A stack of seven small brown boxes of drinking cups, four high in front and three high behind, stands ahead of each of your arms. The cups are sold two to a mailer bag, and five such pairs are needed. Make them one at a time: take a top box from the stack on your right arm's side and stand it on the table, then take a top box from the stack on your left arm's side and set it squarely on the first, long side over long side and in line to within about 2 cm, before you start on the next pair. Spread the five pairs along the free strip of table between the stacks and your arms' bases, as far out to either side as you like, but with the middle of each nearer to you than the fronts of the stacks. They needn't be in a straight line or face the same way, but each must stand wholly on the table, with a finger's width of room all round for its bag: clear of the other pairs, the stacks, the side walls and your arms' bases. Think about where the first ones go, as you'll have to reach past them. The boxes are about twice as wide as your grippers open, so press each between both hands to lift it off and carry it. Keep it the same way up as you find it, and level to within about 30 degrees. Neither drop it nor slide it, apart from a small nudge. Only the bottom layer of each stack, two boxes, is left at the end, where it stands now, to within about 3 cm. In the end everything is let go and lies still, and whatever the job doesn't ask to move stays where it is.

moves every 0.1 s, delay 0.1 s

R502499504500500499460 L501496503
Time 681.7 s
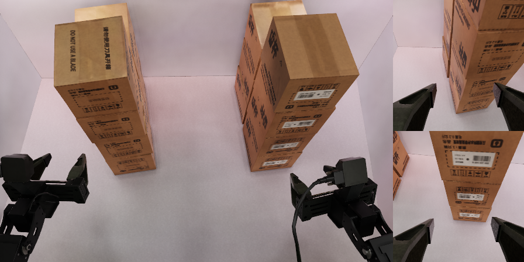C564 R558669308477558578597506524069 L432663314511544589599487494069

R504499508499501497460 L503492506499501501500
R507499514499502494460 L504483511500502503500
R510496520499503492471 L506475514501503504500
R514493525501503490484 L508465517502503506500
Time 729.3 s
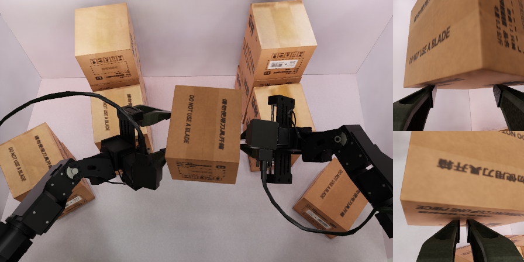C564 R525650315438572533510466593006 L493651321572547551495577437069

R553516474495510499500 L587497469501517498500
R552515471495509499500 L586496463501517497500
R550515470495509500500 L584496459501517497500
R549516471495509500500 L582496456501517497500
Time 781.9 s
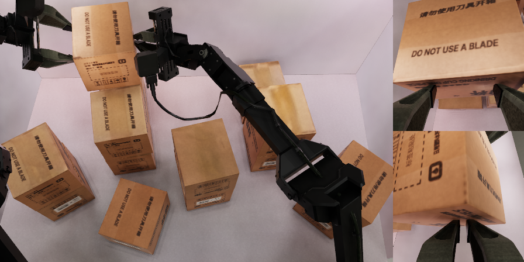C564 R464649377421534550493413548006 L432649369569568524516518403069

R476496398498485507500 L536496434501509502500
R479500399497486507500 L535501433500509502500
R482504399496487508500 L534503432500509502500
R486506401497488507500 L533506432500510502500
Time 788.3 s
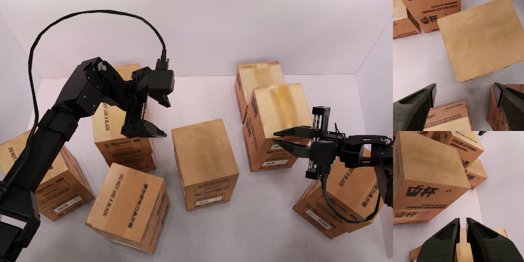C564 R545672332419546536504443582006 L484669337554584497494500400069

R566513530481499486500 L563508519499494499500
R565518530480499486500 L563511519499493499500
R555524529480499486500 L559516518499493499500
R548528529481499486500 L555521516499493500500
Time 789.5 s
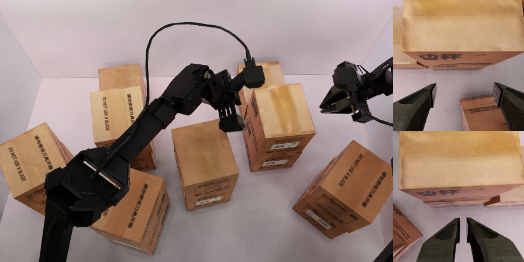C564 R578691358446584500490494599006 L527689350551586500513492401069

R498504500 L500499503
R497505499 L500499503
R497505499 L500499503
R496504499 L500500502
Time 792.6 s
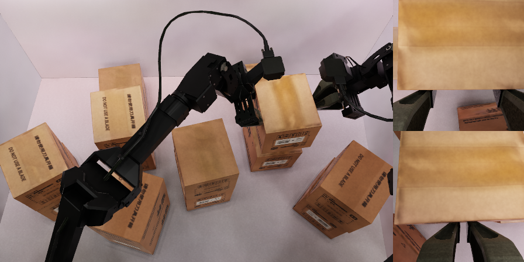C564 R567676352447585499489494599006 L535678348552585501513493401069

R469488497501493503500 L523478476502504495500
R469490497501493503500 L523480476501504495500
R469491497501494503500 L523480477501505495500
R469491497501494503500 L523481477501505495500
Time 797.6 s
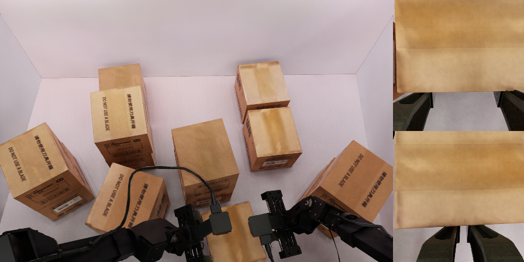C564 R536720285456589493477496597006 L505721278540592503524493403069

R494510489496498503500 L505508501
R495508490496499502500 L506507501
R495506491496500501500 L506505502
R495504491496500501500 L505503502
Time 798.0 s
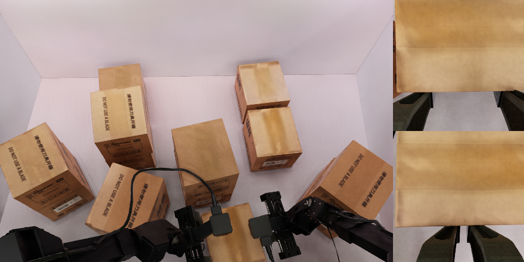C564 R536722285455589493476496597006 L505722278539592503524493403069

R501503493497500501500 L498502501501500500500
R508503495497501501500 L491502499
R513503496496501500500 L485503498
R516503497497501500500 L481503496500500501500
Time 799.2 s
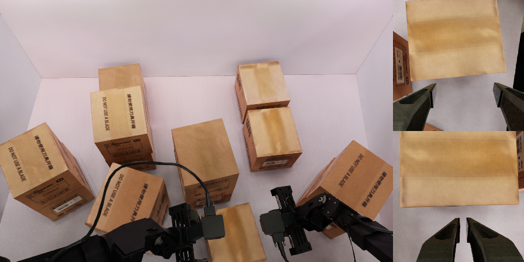C564 R541714289453588498477490597006 L502701275549587502513495401069

R499460522501503501500 L480445515501503499500
R497456525500503502500 L475452522
R492453531497502503500 L466462532499499503500
R488452536496502503500 L459468539499497505500
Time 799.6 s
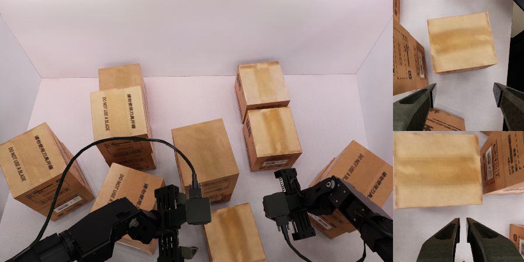C564 R539700296451587501480488597006 L496684281550586502510496401069

R482454542495501503500 L451477544498496506500
R478456546496501503500 L448484545498496506500
R470462548496500503500 L445492546497496505500
R466467549496500504500 L444498546496496504500
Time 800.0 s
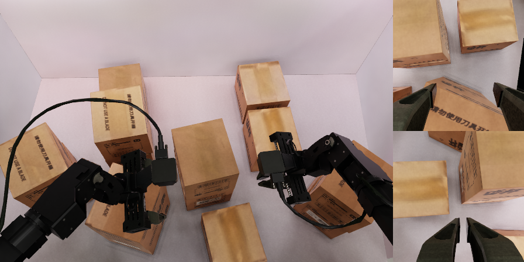C564 R531682312447585497482492598006 L476674297545589504514498401069

R460473549496500505500 L442502546496497503500
R457477549496500505500 L441503546496496502500
R452485547496500505500 L441505546497496501500
R449490546496500505500 L441507545497497500500
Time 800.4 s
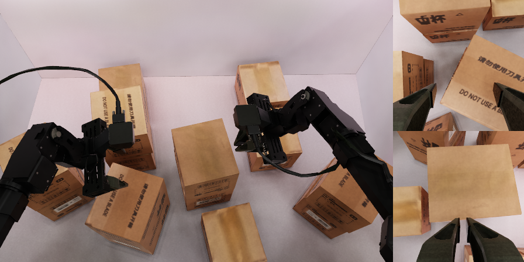C564 R517673328442582493482496598006 L454673313541591505518497402069

R445497544497500505500 L442512545498497500500
R443502542497499505500 L444515545498497499500
R442509540497499505500 L450520545499498498500
R442515539496500505500 L455524544499498498500
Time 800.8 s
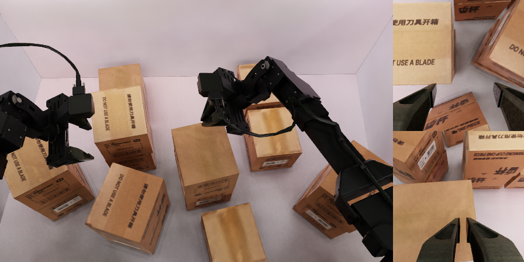C564 R497675343439578489481499598006 L434677329541591507521498402069

R447520533496500504500 L467527540500499498500
R452522528497500503500 L477529536500500497500
R461520521498500503500 L488528529500501497500
R468517517499501503500 L494526524500501497500
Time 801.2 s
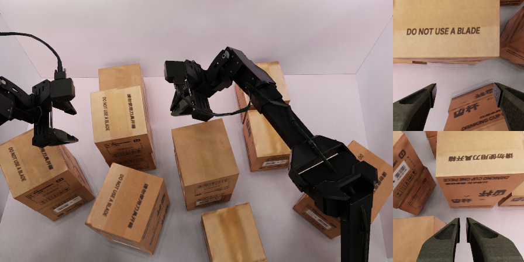C564 R482683351437576485480504598006 L425684340542590508521499402069

R477512512 L499521517
R484507509500501502500 L501516512
R490500505 L501511506
R494496503 L502507503
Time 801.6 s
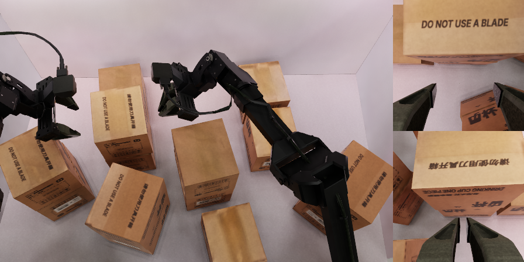C564 R475690355436575483480505598006 L424689346544589509521500402069

R496493502 L501505501
R497493502 L501505500
R496492502 L501504500
R497493502 L501504500
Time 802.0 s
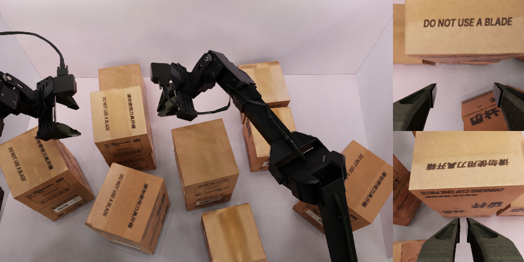C564 R474689355436575483480505598006 L424690347544589509521500402069

R498495501 L501503500
R499496500
R499497500
R500497501
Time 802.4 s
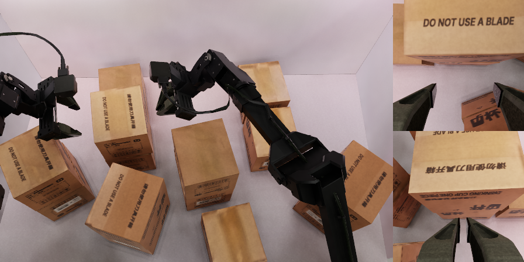C564 R474689355435574484481505598006 L424691347544589508521499402069

R500497500
R500497500
hold
hold
R500497500
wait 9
R492508500 L510502499499500499500
R484516499499500499500 L520506499
R479519498 L526506500
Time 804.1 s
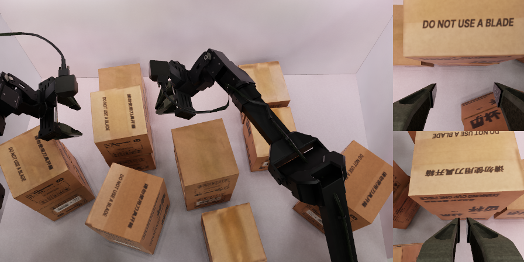C564 R473688356434574485481504598006 L425691347545589508520499402069

R477522496 L526506500
R470515486498497499500 L530503499499502498500
R463511476498495500500 L534501498499503497500
R465508472498493501500 L533501497499503497500
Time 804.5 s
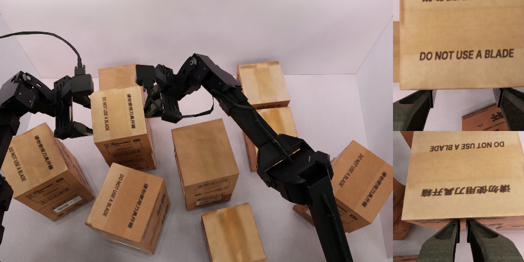C564 R465690354435574484481504598006 L433691348545589509520499402069

R461508465498492502500 L537500495499505497500
R463508465498492501500 L536500495499506497500
R463508465498492501500 L535500494498506496500
R466508467497492501500 L533500494499506497500
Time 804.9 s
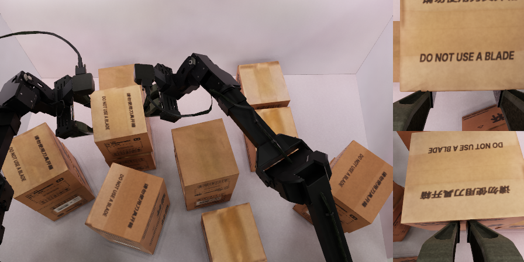C564 R465690355435574485482504598006 L433691349545589509521500402069

R467508468497492501500 L532500495499505497500
R467502468498492502500 L531494496500505497500
R467497468498493502500 L532487496500506497500
R468486467498493502500 L532478496501506497500
R468474467499493503500 L532468496502506497500
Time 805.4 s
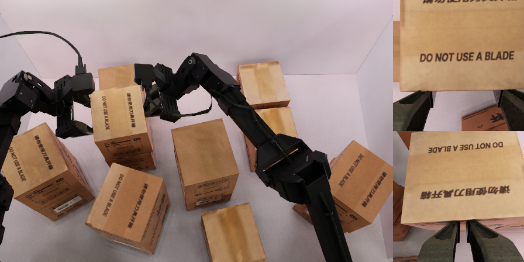C564 R465690354435574484482506598006 L433691348545589508521498402069

R470462467500493504500 L534457495502507496500
R472454467500494505500 L534451494502507496500
R474456467500494505500 L535452493503507496500
R475460467500494505500 L536456493503507496500
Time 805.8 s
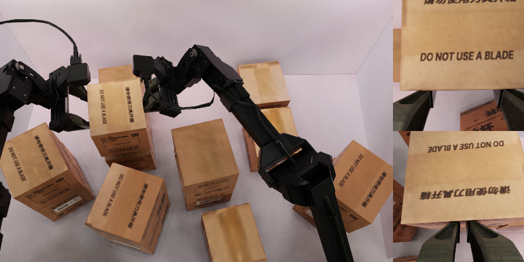C564 R466680353434574484483506598006 L434680348546589508520498402069

R473473469500493505500 L535469494502507496500
R472483471499493504500 L534480496502507496500
R470490472499493504500 L533488496502506496500
R471492473499493504500 L532489496502506496500
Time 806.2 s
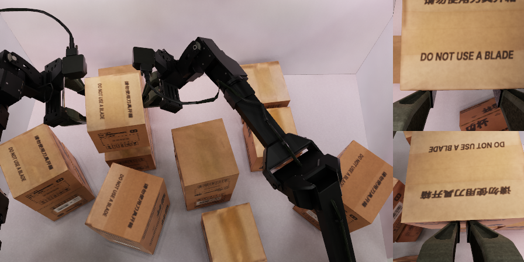C564 R467673352433573485483505598006 L435674347546588508518499402069

R471494473499493504500 L532489496502506496500
R471493474499493504500 L533489496502506496500
R471493474499494504500 L532489497502505496500
R470494473499493504500 L532490496502505496500
R470494473499493504500 L532489497502505496500
R470494473499494504500 L532489496502506496500
R473486472499494504500 L533481495502506496500
R475478472499494505500 L536473493502506496500
R478467468498495506500 L538461490502507495500
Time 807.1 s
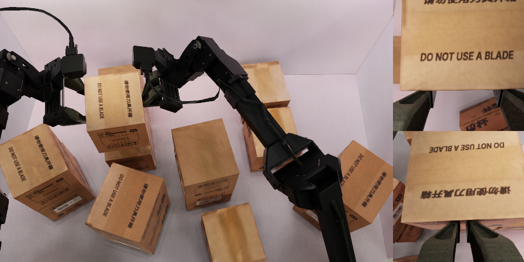C564 R467672352433573485483505598006 L435672347546588507518499402069

R481458467498495506500 L540452488502508495500
R487452463498496506500 L543445484502508494500
R492451461497496506500 L546441480502508494500
R497459458497495505500 L550448474502508494500
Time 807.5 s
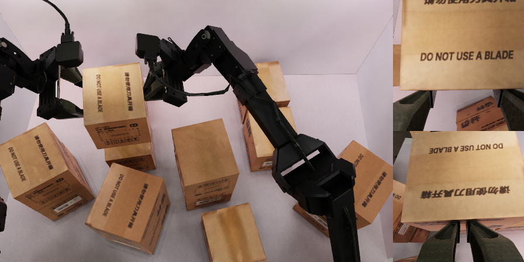C564 R471656348430570486486505599006 L439657343548588506517498401069

R499468456497494504500 L551458470502507495500
R505483454498493503500 L554474464501505495500
R509493452498493502500 L556485459501504496500
R515506447497492501500 L559498452500502496500
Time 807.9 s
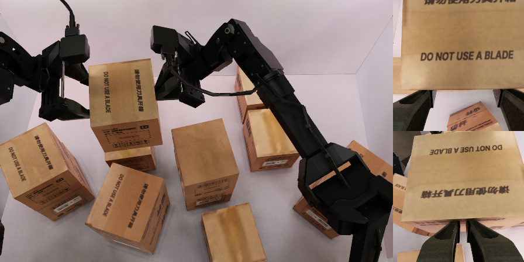C564 R479648340429569486485505599006 L447648336548587507517499401069

R519515444497492500500 L561508447499501496500
R524519441497492500500 L562511442500501496500
R526519439496493501500 L561511440500501497500
R527514437496493501500 L559506438500502496500
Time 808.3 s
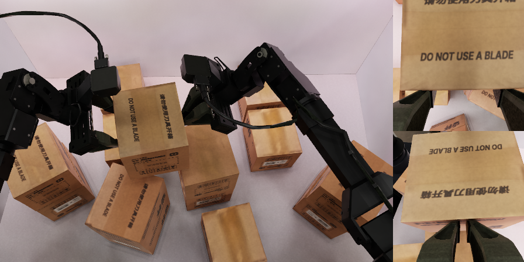C564 R493650326431571484481504598006 L462651320548587509521499402069

R528510437495494502500 L557502438500502495500
R528505437495495503500 L554497437500502494500
R529502438494496503500 L552495437500502494500
R527502440494497503500 L549495440500502494500
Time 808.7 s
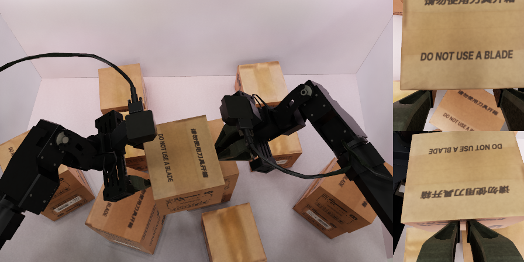C564 R511650305432571483479504598006 L480651298550586511523499403069

R527503442494497503500 L546497442501502494500
R523510451494497503500 L541504451501502494500
R520515459494497503500 L538510458501502494500
R517527470493497502500 L534523471500502496500
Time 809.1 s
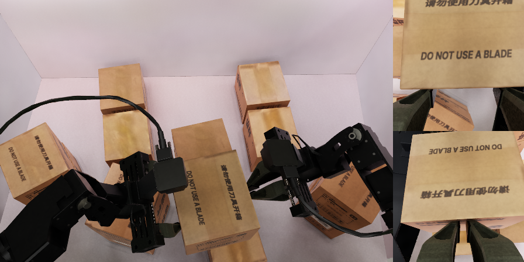C564 R524651288431571483479504598006 L492651281555583512523499403069

R515535478493498502500 L533533480
R513549488493498502500 L530545489500501499500
R512559494492498501500 L529553494
R509562498492499501500 L525555499
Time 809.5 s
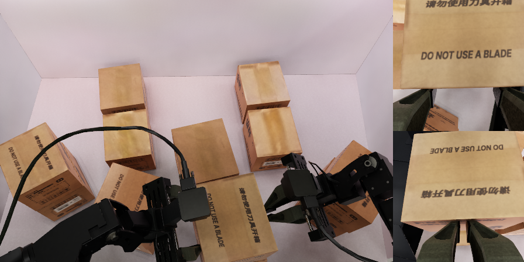C564 R531662283432571482478504598006 L499662277555583511522499403069

R506560500492499501500 L522553501
R502552499493499502500 L518544502
R499546498492499502500 L515538501
R496535496493499502500 L512527500
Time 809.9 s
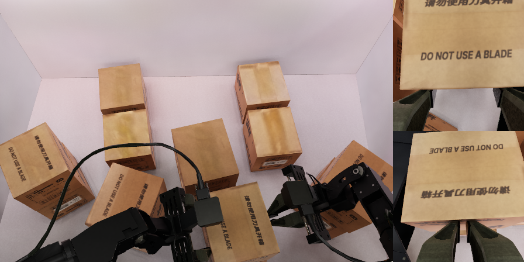C564 R535680285433572482478504597006 L504681278554584511523498403069

R495527496493499503500 L511519499
R494517494493499503500 L509509499
R493510494493500503500 L509502499502500498500
R492507494493500503500 L508498498502501498500
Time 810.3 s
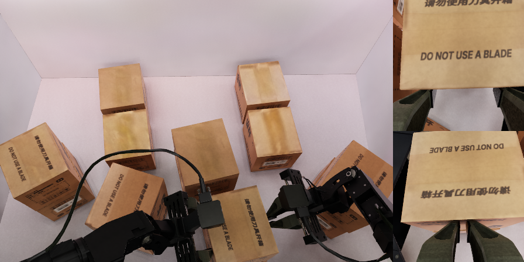C564 R536687285434573482478505597006 L505687279554584511523498403069

R492506494493499503500 L508498498501501497500
R492506493493499503500 L508498498501501497500
R492506493493499503500 L508498498
R492506493493499503500 L508497497501501497500
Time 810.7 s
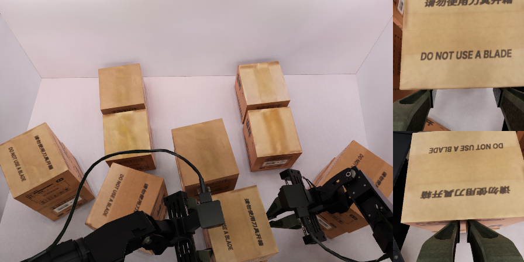C564 R536687286434573482478505597006 L505688279554584511523498403069

R492506493493499503500 L508497498501501497500
R493511492494499504500 L509503497502501498500
R494516492494499504500 L510508496503502498500
R494518491493499503500 L510509496502502498500
R493516491493500503500 L509508496502501498500
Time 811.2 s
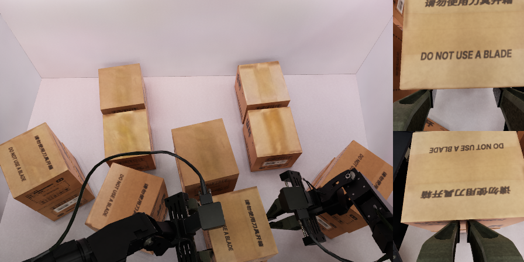C564 R536690285434573482478504597006 L505690279553584511523499403069

R492512491493500503500 L508504496502501497500
R493509492493499503500 L508502497501501497500
R499509494493499502500 L501501497
R505509496494500501500 L496500497501501499500
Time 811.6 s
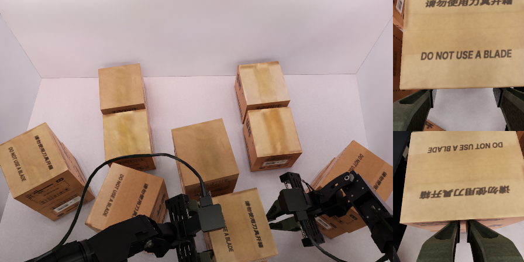C564 R536691285434573483479504598006 L505691279554583512523499403069

R510509497494500501500 L490501496
R515509499494500501500 L485502496
R514502501495500500500 L487496499
R510494502495501500500 L492489501
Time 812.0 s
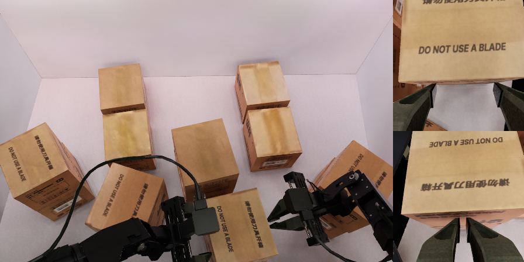C564 R539691286433572482478504598006 L503690277556582512522499402069

R508483503496500500500 L491481502
R510477504496500500500 L491474502
R512471504496500500540 L489467502500498499500
R512467504496500500540 L488461502
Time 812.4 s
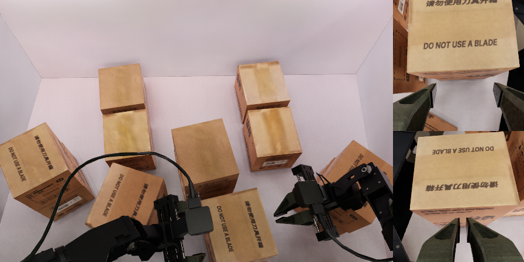C564 R541682287433572483478502598013 L500683276555583511521499402069

R511469503496500500540 L488464502
R510472502496499500530 L489468501
R509480502496500500518 L491476502
R508486502496500500507 L493482502
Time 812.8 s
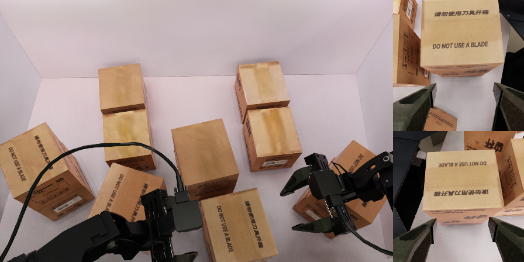C564 R544668288433573484477500597067 L495669275556582511521499402069

R505495503496501500500 L496491503
R504502503495500501500 L499496504
R503506503495500501500 L500500504
R503507503495501501500 L500500504
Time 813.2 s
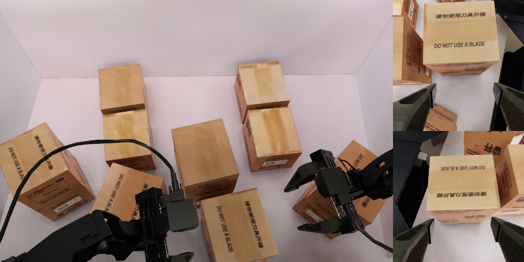C564 R545665288434573485477500597068 L494667275556582511521499402069

R503507503495501501500 L500501504
R503507503495501500500 L501500504
R502506502496500500500 L501501504
R501504501 L501501502
